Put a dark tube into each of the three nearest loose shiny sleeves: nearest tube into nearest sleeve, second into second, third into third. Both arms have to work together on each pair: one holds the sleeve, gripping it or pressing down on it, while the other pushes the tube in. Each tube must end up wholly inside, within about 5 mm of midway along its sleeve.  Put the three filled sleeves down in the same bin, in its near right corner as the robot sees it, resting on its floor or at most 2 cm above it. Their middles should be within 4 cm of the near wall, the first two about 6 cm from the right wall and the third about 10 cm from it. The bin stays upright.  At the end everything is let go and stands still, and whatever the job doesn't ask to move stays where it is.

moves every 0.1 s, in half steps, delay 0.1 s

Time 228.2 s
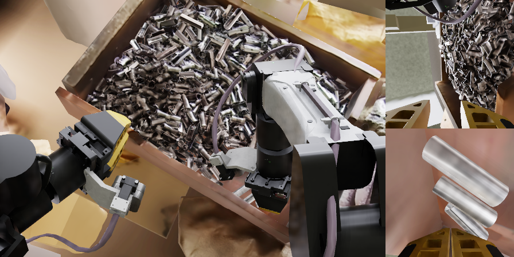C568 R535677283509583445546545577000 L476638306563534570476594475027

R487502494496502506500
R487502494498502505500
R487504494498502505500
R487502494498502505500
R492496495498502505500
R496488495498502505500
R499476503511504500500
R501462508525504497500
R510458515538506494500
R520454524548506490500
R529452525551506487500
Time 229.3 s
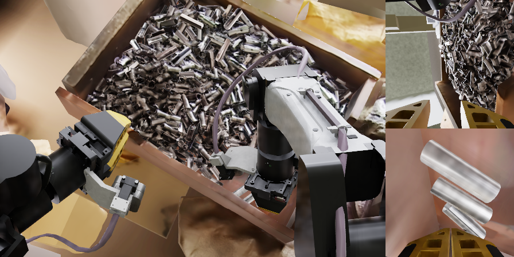C568 R535677284508589456547536581000 L476638306563534570476594475027

R537454524552508484500
R543456524551508483500
R545458521551510483500
R538472511533508485500
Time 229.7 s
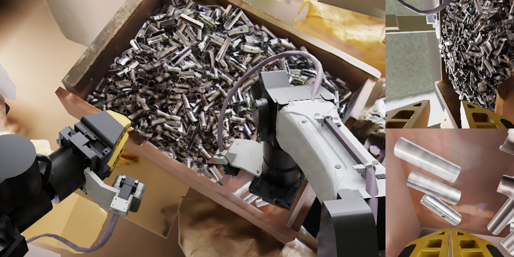C568 R537675289512598482549510587000 L476638306563534570476594475027

R533484502513508489500
R528498500503506490500
R524506501499506492500
R523506498500506494500
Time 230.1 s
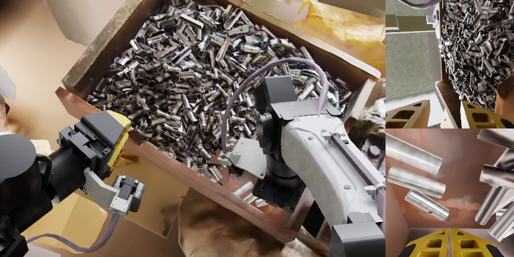C568 R539675290516598490550501587000 L476638306563534570476594475027

R520500497500506494500
R519490499502506495500
R519488499502506495500
R517488500503506497500
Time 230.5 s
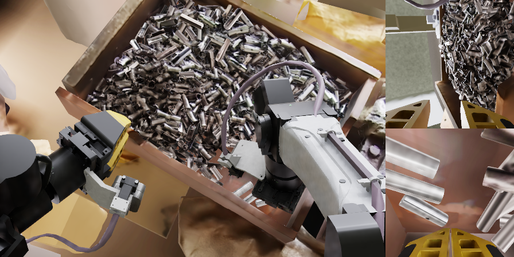C568 R540677290517598489550501587000 L476638306563534570476594475027

R517488500501506497500
R515488499
R509488501
R505490502
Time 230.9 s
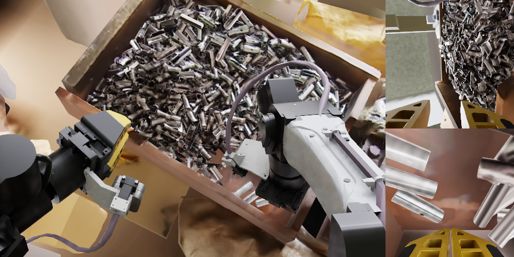C568 R541677290518598488552501586000 L476638306563534570476594475027

R503490503
R503490501
R501490504
R500492504
R499494503
